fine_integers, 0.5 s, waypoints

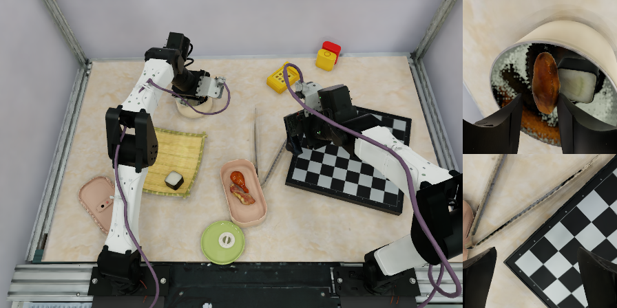R 344 -145 126, 54 39 -75, 47 -88 -11, 86. L 564 179 58, 26 -34 -90, -90 25 -35, 37. Camera -160 15 960, 48 3 -88, 1 -100 -4
34370,-14459,12575,-26382,-6037,-9468,8640,56441,17878,5751,-17889,24702,-6830,3690

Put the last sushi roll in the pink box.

34379,-14447,12590,-26373,-6055,-9478,8640,46193,19424,11299,-22325,21165,-5983,6618
